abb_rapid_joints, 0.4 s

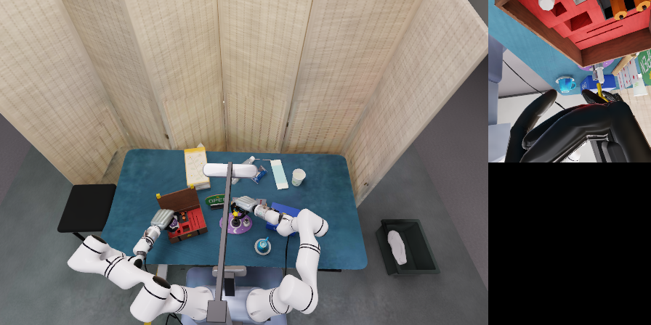R joints 71 -83 -2 -74 -79 38 32, 421 -9 110, -49 66 -57, 79 61 2, 11, tips -20 105 107, -41 116 135, -43 79 93, -54 79 74, -68 84 61. L joints -37 -59 7 -109 67 64 6, 358 268 151, -4 -76 -65, 99 -13 10, 27, tips 30 95 118, 53 119 135, 49 78 87, 63 78 74, 72 83 55. Camera -123 -33 1402, 56 -2 -83, 0 -100 2
T_ROB_R: MoveAbsJ [70.7,-83.2,-1.6,-73.6,-79.1,37.9,31.9], vmax, fine, tool0;
T_ROB_R: g_MoveTo 11.4;
T_ROB_R: Set_thumb [-19.7,104.8,106.7];
T_ROB_R: Set_index [-41.1,116.1,135.2];
T_ROB_R: Set_middle [-42.9,79.4,92.6];
T_ROB_R: Set_ring [-54.4,79.1,74.4];
T_ROB_R: Set_little [-68.3,84.1,61.3];
T_ROB_L: MoveAbsJ [-36.7,-59.4,7.4,-109.3,67.4,64.1,5.8], vmax, fine, tool0;
T_ROB_L: g_MoveTo 26.6;
T_ROB_L: Set_thumb [30.5,94.7,117.9];
T_ROB_L: Set_index [53.2,119.3,134.6];
T_ROB_L: Set_middle [49.4,78.0,86.6];
T_ROB_L: Set_ring [63.1,78.0,73.7];
T_ROB_L: Set_little [72.1,83.5,54.6];

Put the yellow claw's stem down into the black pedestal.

T_ROB_R: MoveAbsJ [72.0,-87.4,-3.9,-67.1,-83.2,36.8,32.5], vmax, fine, tool0;
T_ROB_R: g_MoveTo 0.0;
T_ROB_R: Set_thumb [-19.8,104.7,106.8];
T_ROB_R: Set_middle [-42.8,79.4,92.5];
T_ROB_R: Set_ring [-54.3,79.1,74.3];
T_ROB_L: MoveAbsJ [-44.9,-57.7,10.4,-111.2,54.7,56.4,20.8], vmax, fine, tool0;
T_ROB_L: g_MoveTo 23.1;
